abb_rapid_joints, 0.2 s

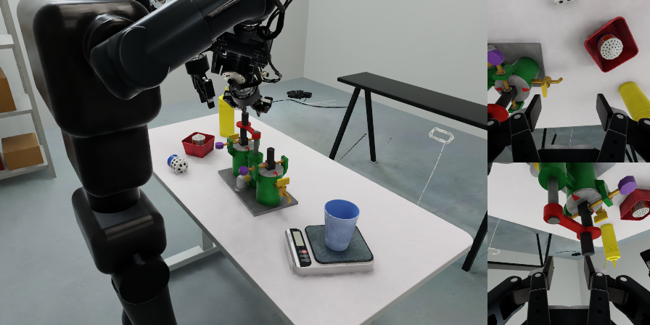R joints 114 -8 -38 96 -38 -8 -16, 420 21 262, 52 50 -69, -64 76 7, 41. L joints -94 42 18 -92 28 -36 42, 389 241 226, 20 -6 -98, 14 99 -3, 70. Camera -171 -833 652, 48 73 -48, 84 -55 0
T_ROB_R: MoveAbsJ [114.1,-8.0,-37.6,96.3,-37.9,-7.9,-16.2], vmax, fine, tool0;
T_ROB_R: g_MoveTo 41.4;
T_ROB_L: MoveAbsJ [-93.9,41.5,18.2,-92.4,27.7,-35.7,42.1], vmax, fine, tool0;
T_ROB_L: g_MoveTo 69.8;

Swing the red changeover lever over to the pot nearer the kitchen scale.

T_ROB_R: MoveAbsJ [108.9,1.5,-38.9,88.3,-44.5,-13.5,-15.9], vmax, fine, tool0;
T_ROB_R: g_MoveTo 42.5;
T_ROB_L: g_MoveTo 70.5;
